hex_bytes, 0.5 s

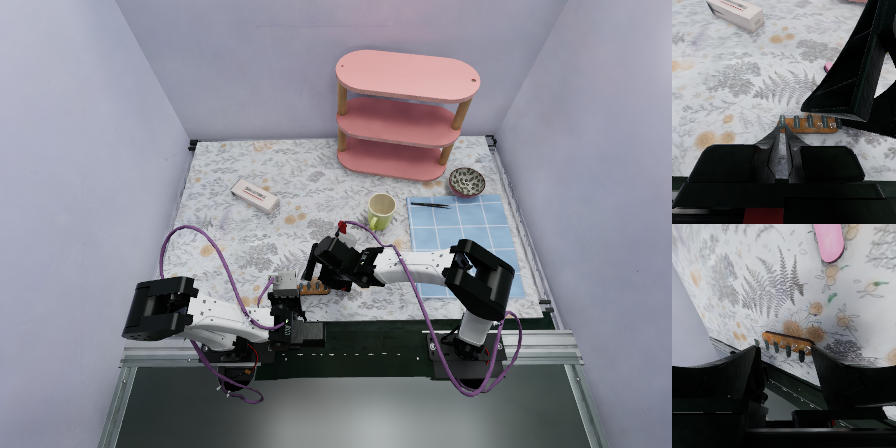R -64 901 355, -49 79 37, 83 55 -7, 88. L -137 899 324, -2 36 93, 100 -1 3, 7. Camera 949, -1 86 51, 100 1 0

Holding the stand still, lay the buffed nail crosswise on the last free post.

8027FB7FC8008008000928167FF80180782E7FCCC3
